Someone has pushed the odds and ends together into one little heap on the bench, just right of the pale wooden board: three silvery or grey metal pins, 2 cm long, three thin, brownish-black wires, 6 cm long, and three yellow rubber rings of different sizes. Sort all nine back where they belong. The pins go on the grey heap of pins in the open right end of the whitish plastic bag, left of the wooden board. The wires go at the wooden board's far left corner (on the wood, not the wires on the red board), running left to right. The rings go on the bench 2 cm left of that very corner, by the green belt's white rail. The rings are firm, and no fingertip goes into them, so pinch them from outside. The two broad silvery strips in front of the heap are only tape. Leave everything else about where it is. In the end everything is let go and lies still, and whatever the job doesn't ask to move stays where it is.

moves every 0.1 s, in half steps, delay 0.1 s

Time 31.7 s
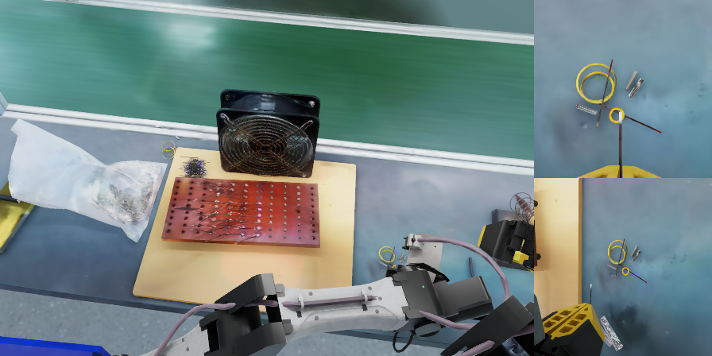C556 R598689340460575553584553489094 L566721343514571569597502478000

L449496530501516510500
L444502533501518512500
L443504531501520512500
L439504530502524514500
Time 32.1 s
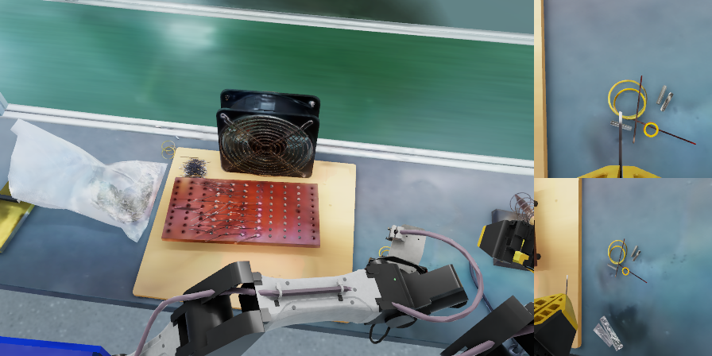C556 R598689340460575553584553489094 L558720348518569570596503472000

L437504530500526514500
L431504533500528516500
L428506533502530516500
L424508534502532516500
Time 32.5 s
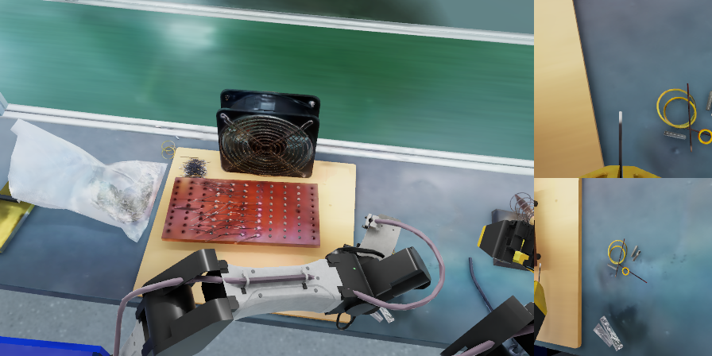C556 R598689340460575553584553489094 L547718353524567570593506464000

L422510534502534518500
L444512523500530516500
L446514523500532516500
L443514525500534514500
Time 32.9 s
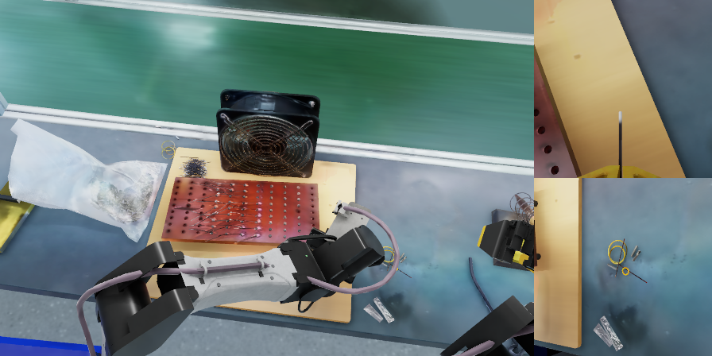C556 R598689340460575553584553489094 L535717359529566570588511454000

L444514521499530512500
L443512525501532512500
L442512523501536512500
L446516521499534512500
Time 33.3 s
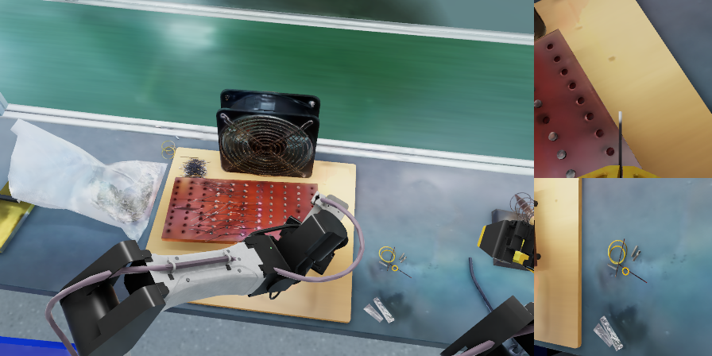C556 R598689340460575553584553489094 L523717364534565568582515445000

L446514521499534512500
L446514521501538510500
L450514518501534508500
L448512519501536508500
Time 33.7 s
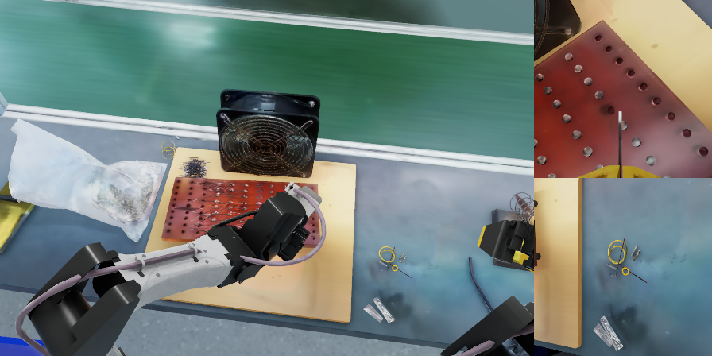C556 R598689340460575553584553489094 L511717370537565567576519438000

L448512519501540508500
L456512516501538508500
L456510516503540506500
L454510518503542506500
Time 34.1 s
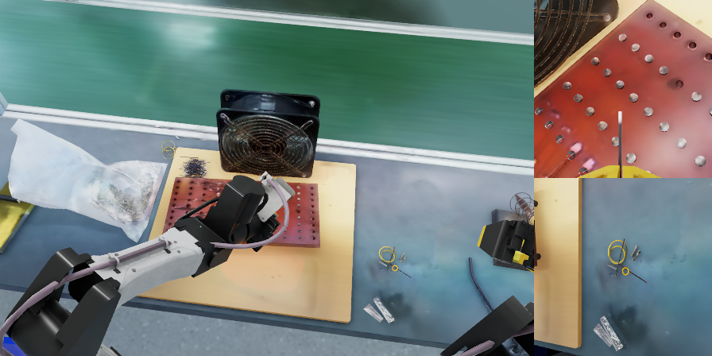C556 R598689340460575553584553489094 L501717375542565563568523431000

L459510513502536504500
L459508513502538504500
L453508514502542504500
L461508511502536504500
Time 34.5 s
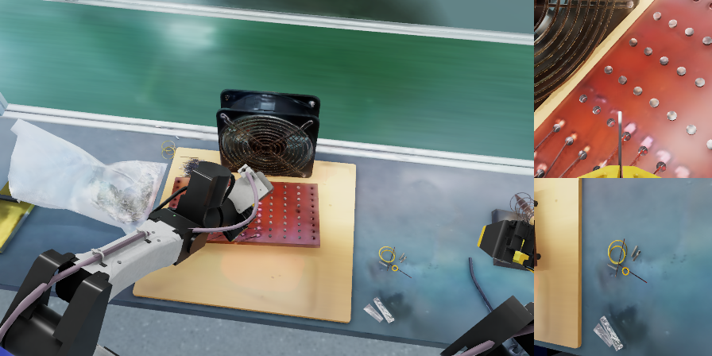C556 R598689340460575553584553489094 L490718380547565560560526424000

L463504513504540501500
L460502517504542501500
L468498518504536500500
L469494526506538499500
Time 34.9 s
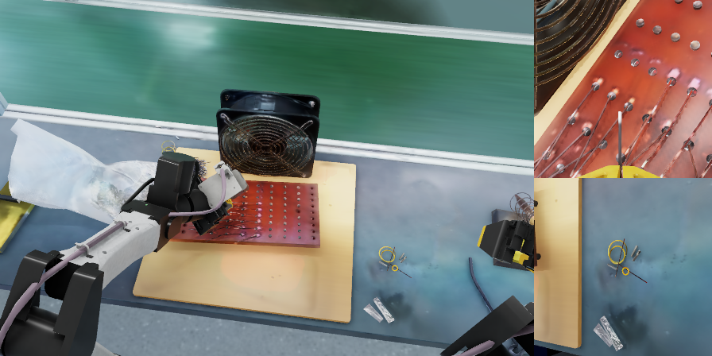C556 R598689340460575553584553489094 L479719383550566555551529419000

L463496529506540499500
L475498525506532497500
L473498527508534497500
L465498528505536495500
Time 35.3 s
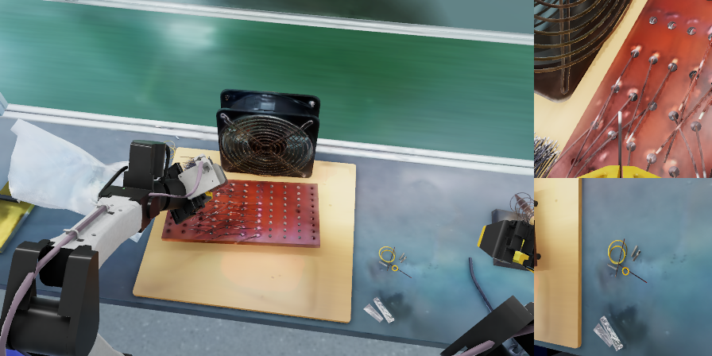C556 R598689340460575553584553489094 L472718386555567550540531414000

L451500542508538497500
L452500548512542497500
L464502555516546496500
L467504562518546496500
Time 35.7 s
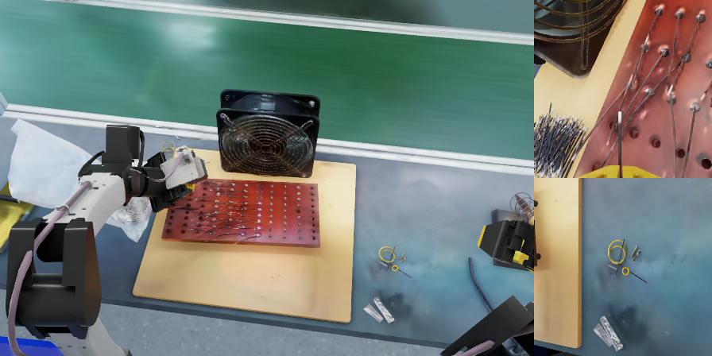C556 R598689340460575553584553489094 L461719393559569542528532409000

L478510567518544496500
L486514570515542494500
L497518571515540494500
L503522572515538494500
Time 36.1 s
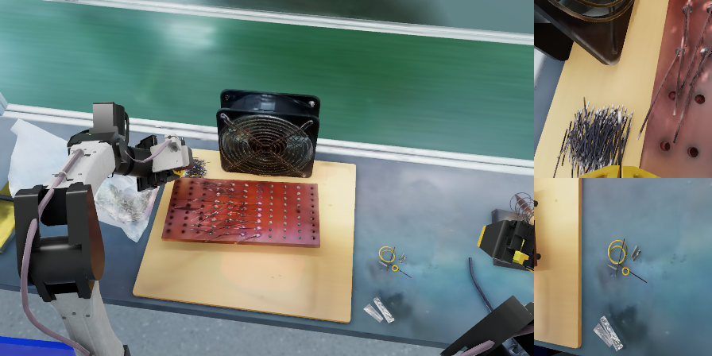C556 R598689340460575553584553489094 L457721404564569534511536407000

L509524569513534492500
L513528569511530493500
L516528563509528491500
L515530559509526491500
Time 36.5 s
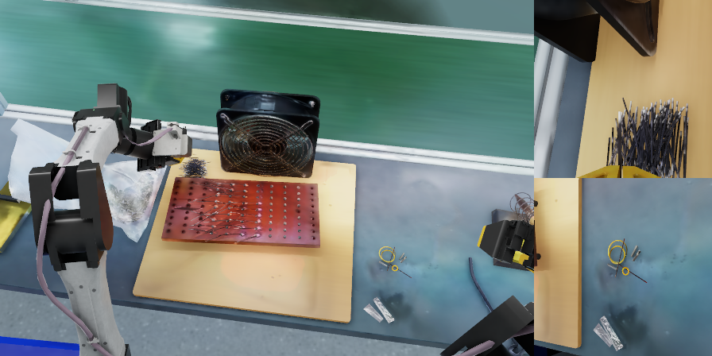C556 R598689340460575553584553489094 L456724416566570529498540408000

L516534550507526491500
L520542546507526491500
L520550530501520490500
L520552516496514486500
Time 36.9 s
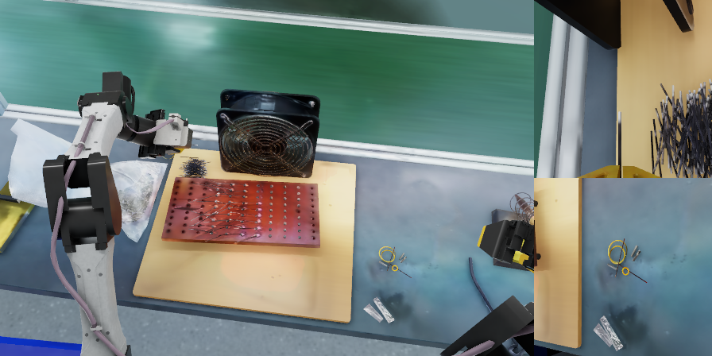C556 R598689340460575553584553489094 L456728424567570525488543410000

L519550506492510487500
L519538504492508485500
L518534500494506485500
L518534498494506485500
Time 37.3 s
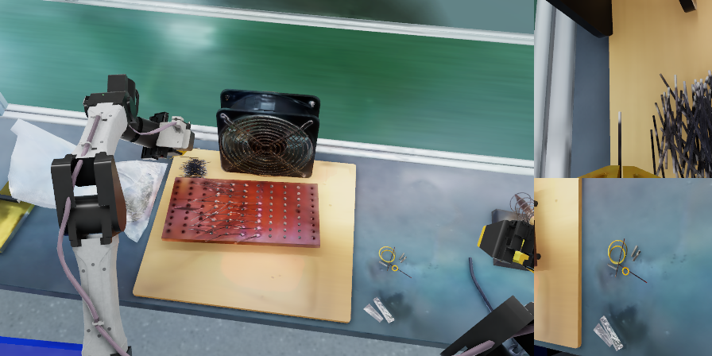C556 R598689340460575553584553489094 L456733424567571522487540409000

L517536494492506485500
L517542494490506485500
L517544494490506485500
L518538496492506487500
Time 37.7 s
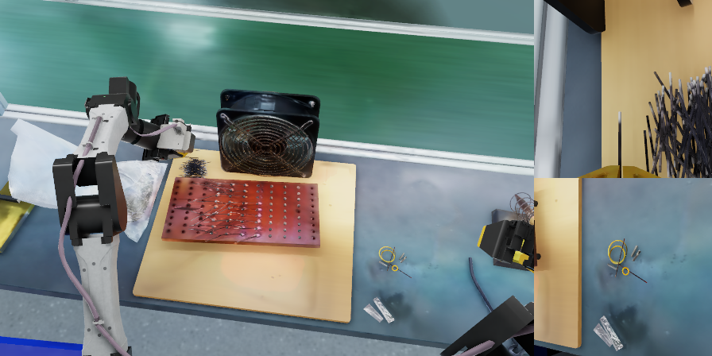C556 R598689340460575553584553489094 L457736424568571520487538409000

L518528496494506487500
L518522498496504486500
L516520498496504486500
L516520496494504487500
L516520496494504487500
L516520496494504487500
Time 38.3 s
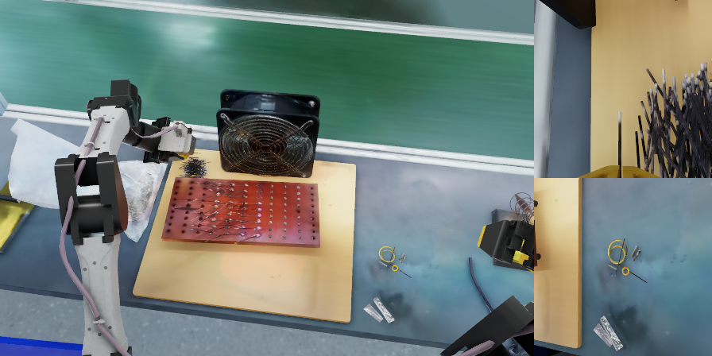C556 R598689340460575553584553489094 L457737424568571519487538408000

L514518496497504488514
L512510497499504490510
L508498499501502494506
L504496501
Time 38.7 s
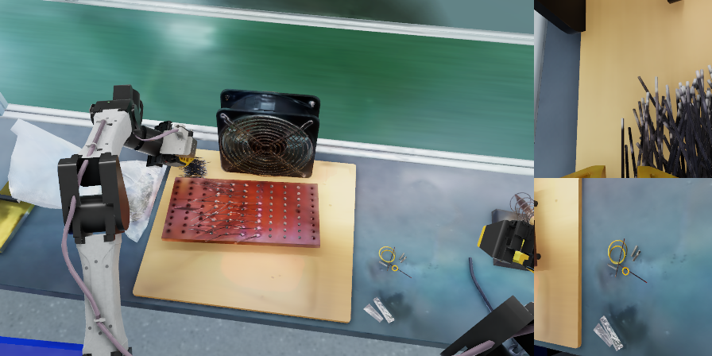C556 R598689340460575553584553489094 L459739424572567517487537408012

hold
hold
hold
hold
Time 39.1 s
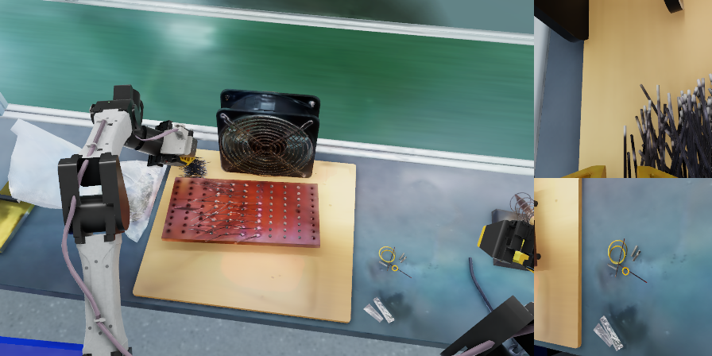C556 R598689340460575553584553489094 L459739423573567517488537408011

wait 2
L498482502504500501500
L499462504508500501500
L497426508516500502500
L497388512525500503500
L496376502527498503507
L495374491525494503507
L492408469514490502500
L490446455502486500500
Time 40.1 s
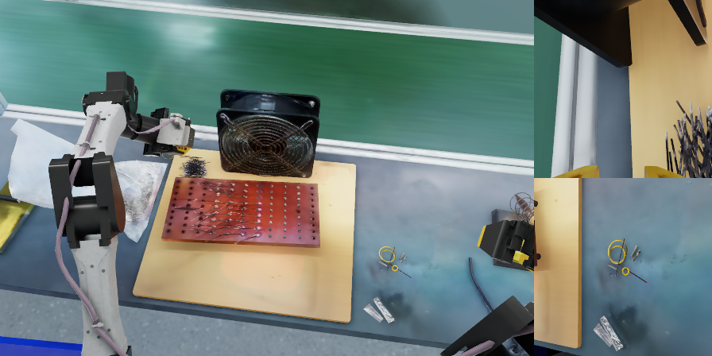C556 R598689340460575553584553489094 L459724424572565526488548413017

L487472447494484499500
L485478443492482499500
L483472442492480501500
L483466440494478501500
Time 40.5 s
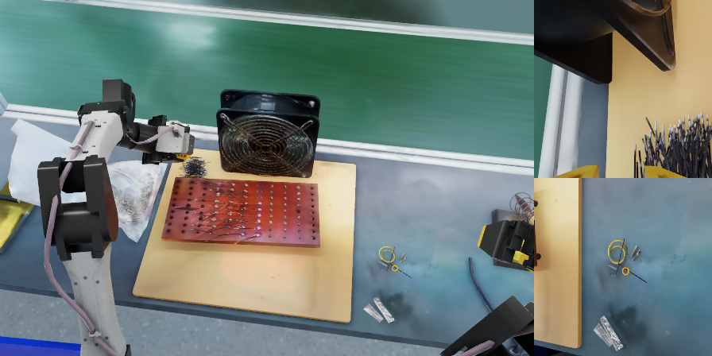C556 R598689340460575553584553489094 L460724415572565527493545411017

L483466440494476501500
L484470435492474501500
L490476433490470501500
L496478432488468501500
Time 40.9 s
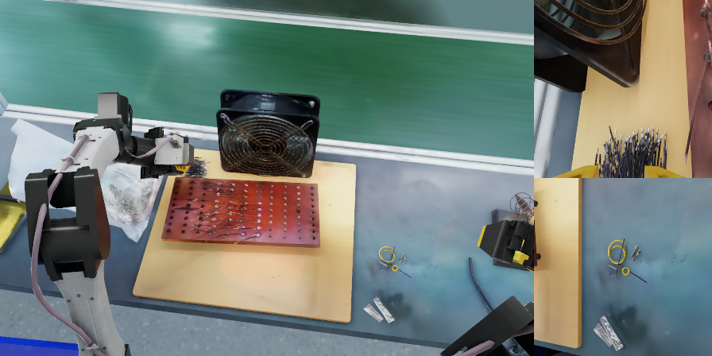C556 R598689340460575553584553489094 L460721405570564532501543410017

L510480432486466502500
L522484433486466500500
L538488435484466500500
L541492441482466500500
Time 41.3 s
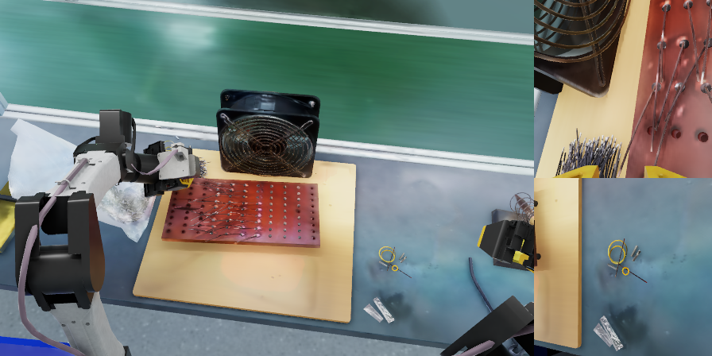C556 R598689340460575553584553489094 L464719395566565538513539409017

L544494450484464500500
L545496456484464500500
L547498458484462500500
L547500460486462500500
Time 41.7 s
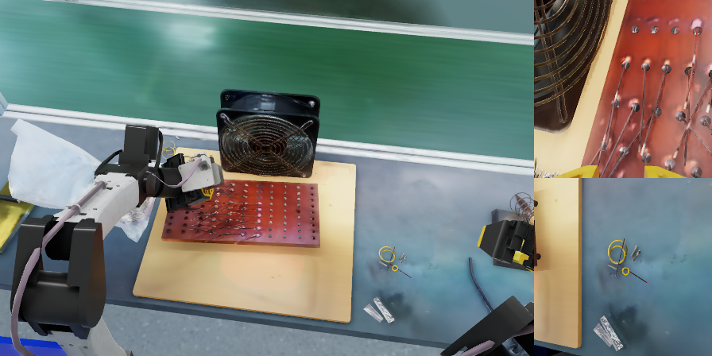C556 R598689340460575553584553489094 L476718388562567540523534409017

L548500462486460500500
L546500462486460500500
L546498464486458502500
L546498466488458501500
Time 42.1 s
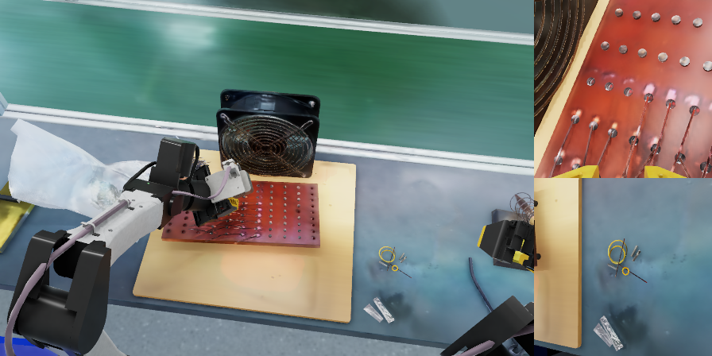C556 R598689340460575553584553489094 L488719381558570542533527409017

L546496468490456501500
L545498470490454499500
L545496470492454499500
L545494472492452499500
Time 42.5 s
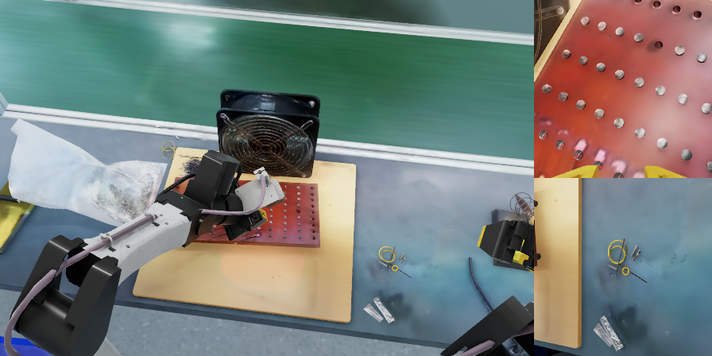C556 R598689340460575553584553489094 L502720374552573543543521412017

L521492489496460499500
L522488495498460498500
L534488494498460500500
L530488496500466500500
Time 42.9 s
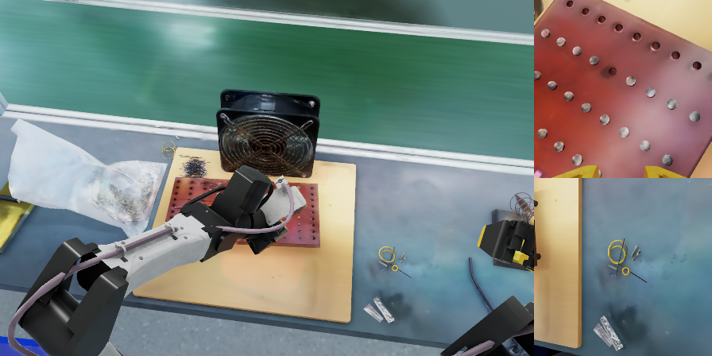C556 R598689340460575553584553489094 L510720368547575546554517418017

L534490494498464498500
L537490493498460498500
L530488498500466498500
L536488496500466498500
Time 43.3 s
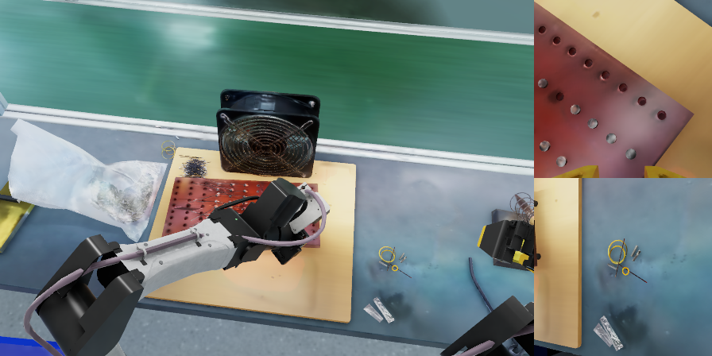C556 R598689340460575553584553489094 L520720363543577547561513422017

L540488495500462498500
L536486498502468498500
L538488495501464496500
L542490495500462496500
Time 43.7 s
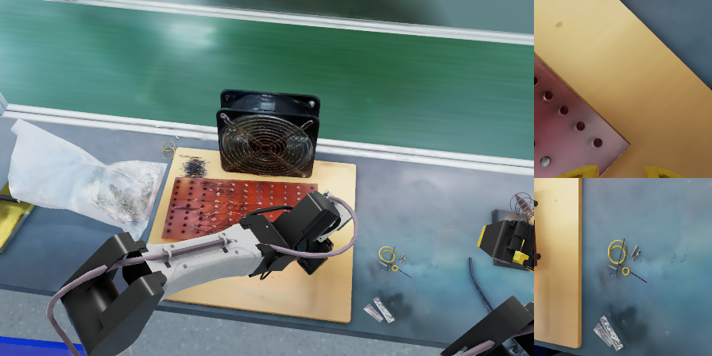C556 R598689340460575553584553489094 L528721359537580547568511428017

L536490498501466496500
L540490495501466496500
L546490494501462496500
L540490499503466496500
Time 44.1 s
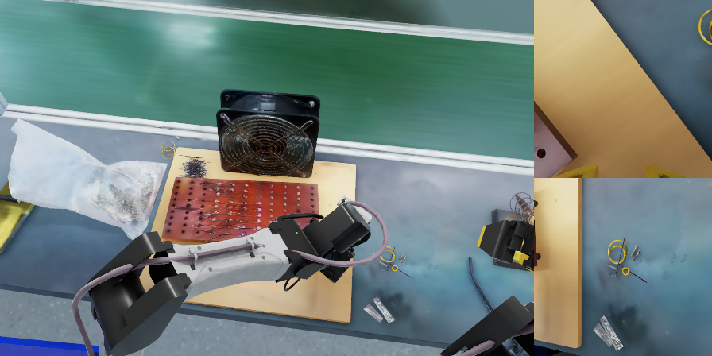C556 R598689340460575553584553489094 L537722355532582548576508435017

L544494495503466496500
L546494494501464496500
L557494489501462494500
L557496487501462494500
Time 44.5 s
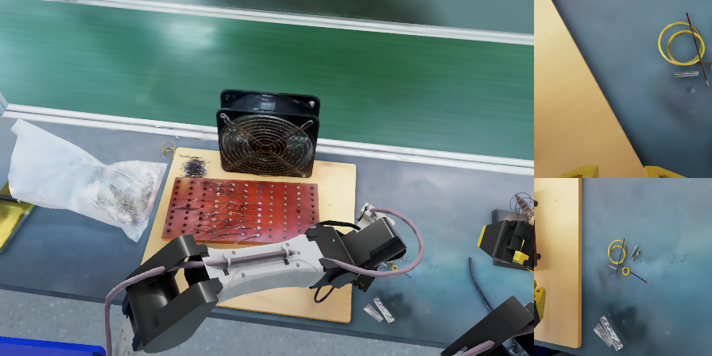C556 R598689340460575553584553489094 L548724349526584547582506443017

L551496492503464494500
L548494498505464493500
L544500511505468493500
L541506519507470493500
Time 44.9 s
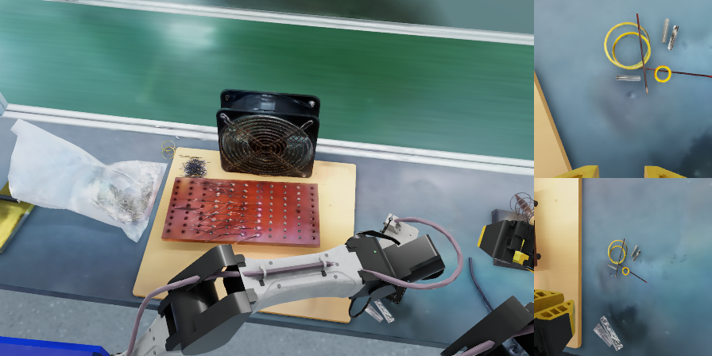C556 R598689340460575553584553489094 L558725345521586546588503453017

L521504524507476495500
L508508531510482497500
L503504538510486499500
L503504542512488499500
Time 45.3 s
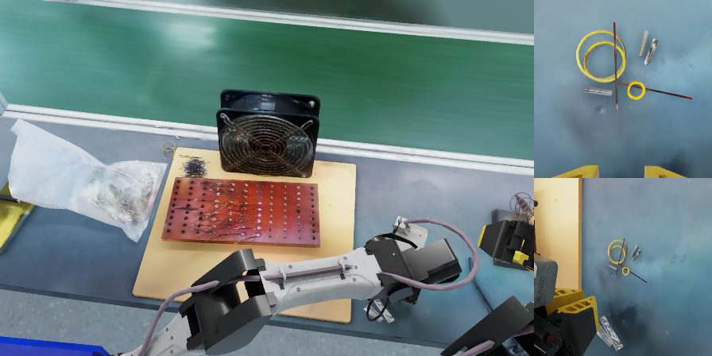C556 R598689340460575553584553489094 L562729346520586546591501458017

L501504542512490501500
L497504543510490501500
L497500545512490499500
L495498545512490499500
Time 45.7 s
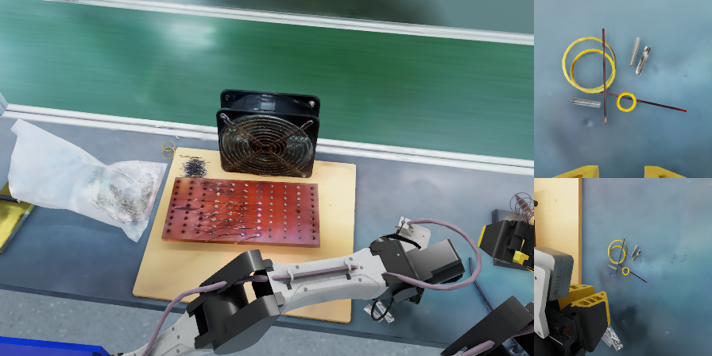C556 R598689340460575553584553489094 L564731347520586547591501459017

L497500543510492501500
L495500539510492501500
L492498535510494503500
L490494531510494503500
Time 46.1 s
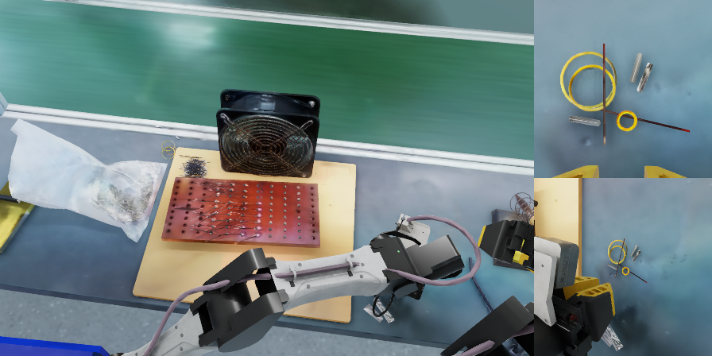C556 R598689340460575553584553489094 L565733349520586547592501460017

L492492529510494501500
L492490529510494501500
L490490530510494501500
L489492528510494501500
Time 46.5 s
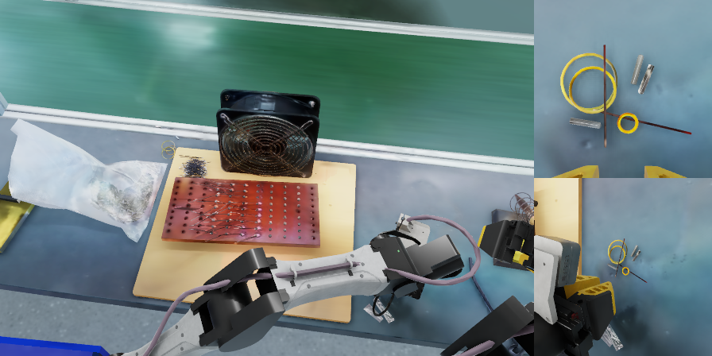C556 R598689340460575553584553489094 L565733350520586547592501460017

L489492526510494501500
L490494517506496503500
L493498507
L496498502
